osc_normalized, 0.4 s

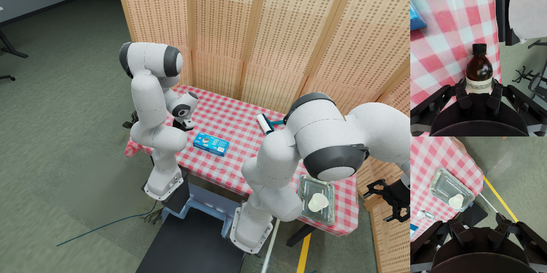R 166 -636 260, -20 18 -96, -66 -75 0, 85. L 212 377 48, -40 29 -87, -85 24 47, 60. Camera -414 -214 1030, 57 32 -76, 48 -88 0

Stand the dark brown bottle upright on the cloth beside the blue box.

[0.000, 0.000, 0.000, 0.000, 0.000, 0.000, -0.99, 0.001, 0.005, 0.157, 0.000, 0.000, 0.000, 0.52]
